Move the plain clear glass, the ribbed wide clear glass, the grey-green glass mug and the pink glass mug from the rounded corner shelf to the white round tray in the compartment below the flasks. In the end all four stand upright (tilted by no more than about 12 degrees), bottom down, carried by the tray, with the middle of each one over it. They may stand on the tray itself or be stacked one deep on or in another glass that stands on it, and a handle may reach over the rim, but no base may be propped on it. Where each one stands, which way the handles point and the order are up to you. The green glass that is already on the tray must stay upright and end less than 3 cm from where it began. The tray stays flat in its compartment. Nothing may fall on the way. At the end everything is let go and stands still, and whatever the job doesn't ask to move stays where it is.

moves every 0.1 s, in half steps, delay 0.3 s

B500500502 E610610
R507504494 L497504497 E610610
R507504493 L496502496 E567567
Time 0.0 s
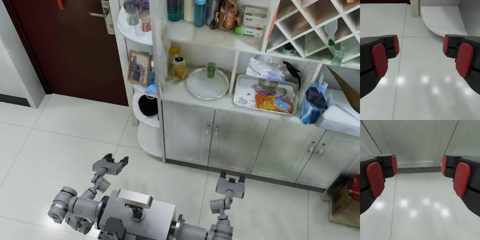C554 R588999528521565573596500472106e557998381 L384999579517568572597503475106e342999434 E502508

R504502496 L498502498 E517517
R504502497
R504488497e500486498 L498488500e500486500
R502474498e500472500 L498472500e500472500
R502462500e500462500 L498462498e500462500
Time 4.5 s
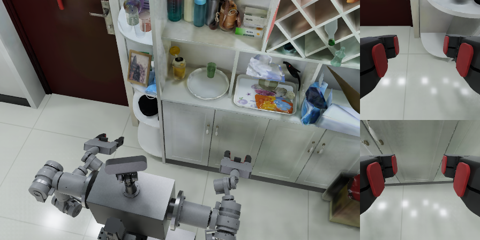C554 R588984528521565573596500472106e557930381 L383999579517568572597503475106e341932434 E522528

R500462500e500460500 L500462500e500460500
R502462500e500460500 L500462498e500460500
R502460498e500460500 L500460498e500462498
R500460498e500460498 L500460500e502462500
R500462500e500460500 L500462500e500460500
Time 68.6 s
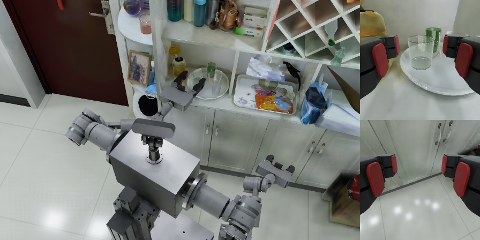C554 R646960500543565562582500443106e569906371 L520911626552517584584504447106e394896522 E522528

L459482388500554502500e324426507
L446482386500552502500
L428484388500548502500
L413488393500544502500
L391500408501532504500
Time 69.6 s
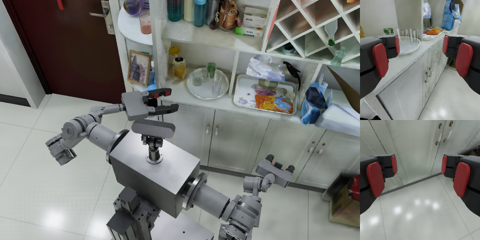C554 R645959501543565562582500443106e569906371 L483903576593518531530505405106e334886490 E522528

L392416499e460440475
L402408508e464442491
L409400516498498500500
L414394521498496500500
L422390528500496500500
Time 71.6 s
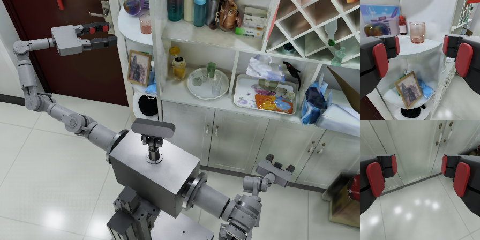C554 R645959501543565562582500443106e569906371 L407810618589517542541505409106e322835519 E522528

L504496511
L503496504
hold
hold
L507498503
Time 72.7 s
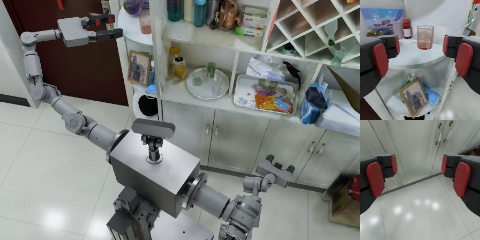C554 R646959501543565562582500443106e569906371 L414809629590517541540505409106e328829529 E522528

L587516525500504500500
L582514524500506500500
L578514525
L561508518
L544504516
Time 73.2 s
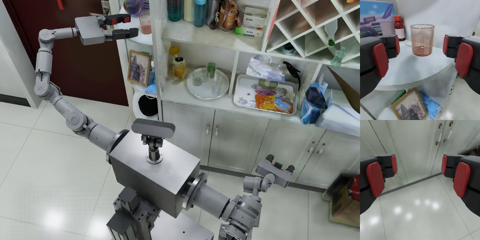C554 R645959501543565562582500443106e569906371 L435813635591517537536505407106e332828533 E522528

L529500512
L520500508
L511496504
L502496502
hold
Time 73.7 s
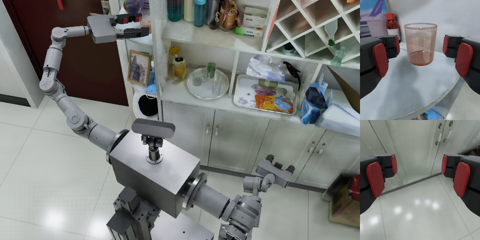C554 R646959501543565562582500443106e569906371 L448815639592517536535505407106e337826538 E522528

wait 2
L500498500500500500460
L500498500500500500460
L500496500500500500460
L500496500500500500460
L500498500500500500460
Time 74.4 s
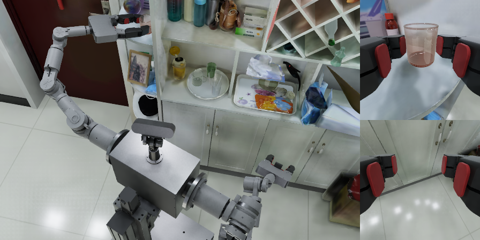C554 R646959501543565562582500443106e569906371 L449816640592517536535505407066e338826538 E522528

L500498500500500500460
L500496500500500500460
L502496500500500500460
L500496500500500500460
L500490500
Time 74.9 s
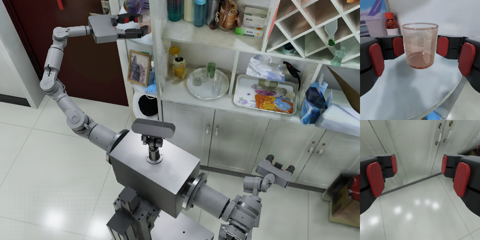C554 R646959501543565562582500443106e569906371 L449816640592517536535505407053e338826538 E522528

L500482500
L500472500
L502468500
L500478500
L500490500
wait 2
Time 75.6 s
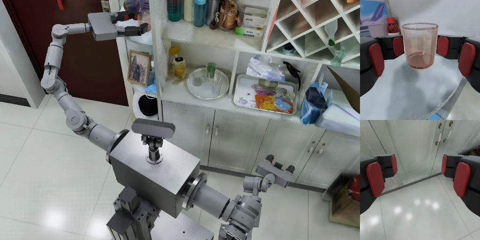C554 R646959501543565562582500443106e569906371 L449812640592518536535505407053e339824539 E522528

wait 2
L491496496
L480496492
L458494484
L442490475
L428488447
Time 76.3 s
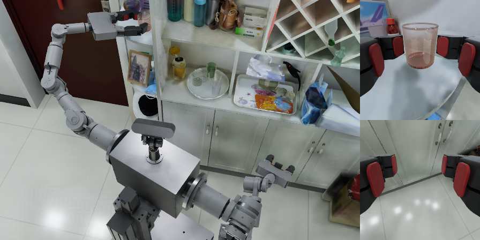C554 R646959501543565562582500443106e569906371 L448812639592518535535505407053e338824539 E522528

L421490424500498500490
L429500400
L440510384500496500490
L457532380
L470550384
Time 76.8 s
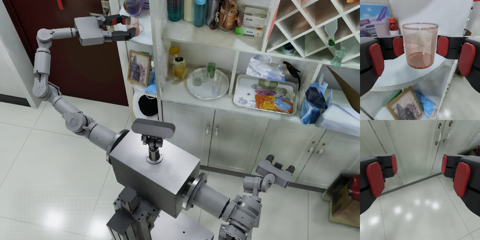C554 R646959500543565562582500443106e569906371 L432810626592518536536505407053e329829528 E522528

L489574394
L503588404
L521600420500504500490e495562405
L531604432e505558422
L542606445500506498490
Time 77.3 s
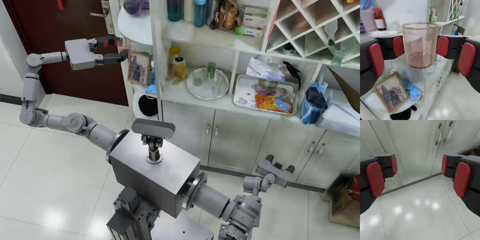C554 R646959501543565562582500443106e569906371 L425823595591518537537505407053e316845501 E522528

L548610454500506498490
L554612463500506500490
L556612464500508500490
L561610469500506500490
L566610473500506500490
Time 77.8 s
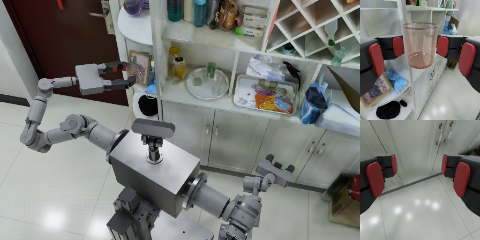C554 R645959501543565562582500443106e569906371 L435853579593518532532505405053e316859482 E522528

L573606477
L580602482502504498490
L590594492
L600588500
L609572513500496502490
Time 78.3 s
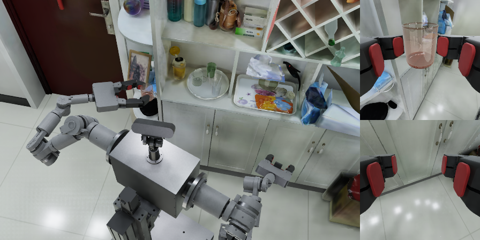C554 R645959501543565562582500443106e569906371 L452883571595518527526505404052e322870479 E522528

L616558522500494500490
L622536537502490500490
L624522549502488500490
L618510560502480500490
L613504565502472500490
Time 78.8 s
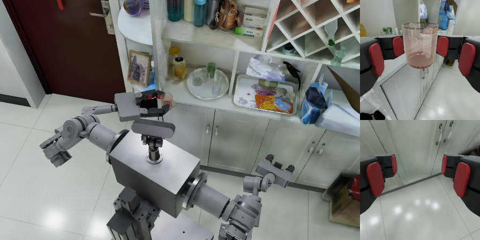C554 R645959501543565562582500443106e569906371 L480904574594518529529504404052e332883490 E522528

L598502572502462502490
L583500577502456502490
L564504575500452502490
L555498560500454500490
L549496562500458498490
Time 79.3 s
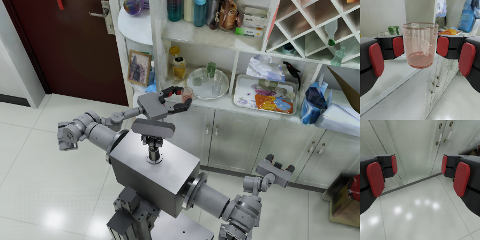C554 R645959501543565562582500443106e569906371 L509909590584518551551505414052e349888516 E522528

L548498568500460498490e668542442
L548498564502476498490e624514467
L546500558502490498490
L531500543
L520496527
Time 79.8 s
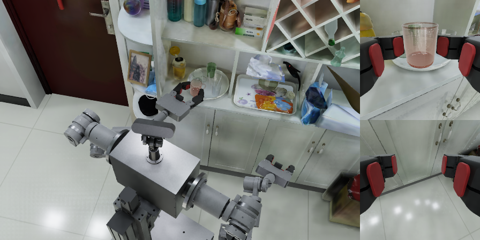C554 R645959501543565562582500443106e569906371 L523912607559518578579505439051e389902513 E522528

L508496511
L502494502
L500496500
L500496500
L500496500
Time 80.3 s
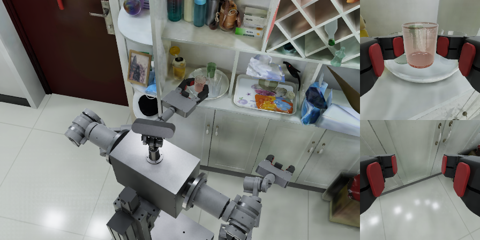C554 R646959501543565562582500443106e569906371 L529913615557518580581505441051e399900514 E522528

L502496500
L500496500
L500496500
L500496500
hold
L500496500
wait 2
L502506502
L503516505
L506528507
L506538509
L505530505
L502518502500500502490
L502506500500500502540
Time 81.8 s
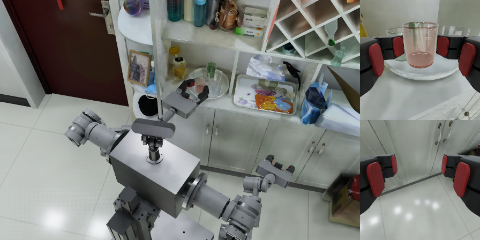C554 R646959501543565562582500443106e569906371 L530918617557517580581505442051e399900514 E522528

L500500502500500500540
L500498500500500500540
L500496500500500500525
L500496500498500500538
L500498500500500500508
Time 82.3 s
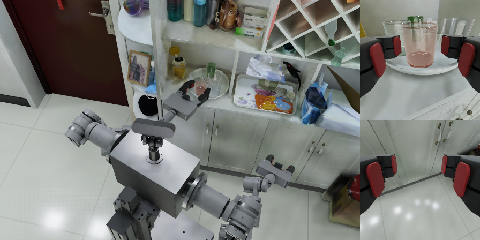C554 R646959501543565562582500443106e569906371 L530922617557518580581505442083e400900514 E522528

hold
hold
L500496500
L500496500
hold
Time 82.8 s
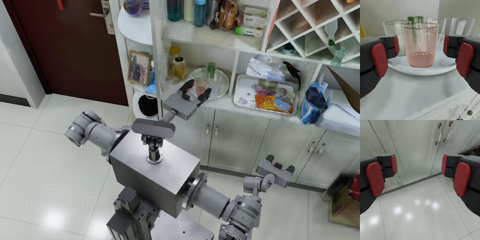C554 R646959501543565562582500443106e569906371 L530922617557518580581505442106e400900514 E522528

hold
hold
hold
L500496500
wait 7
L494494493
L489494484
L477492466
L463490450
L451488428
L438488417
L435490409
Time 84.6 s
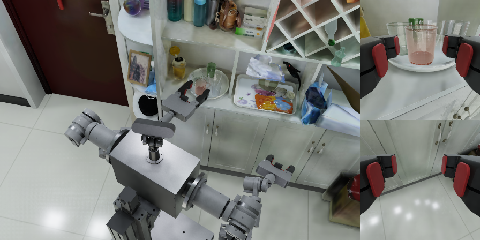C554 R646959501543565562582500443106e569906371 L527920612557517580581505442106e396902511 E522528

L432490408e436516417
L445492421e449512419
L455494438
L471494459
L481496475
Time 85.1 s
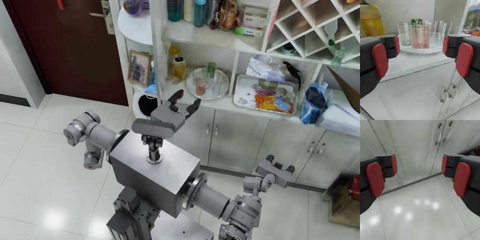C554 R646959501543565562582500443106e569906371 L512917590557518580581505441106e381907497 E522528

L492496489e493498473
L498496498e500498478
hold
hold
hold
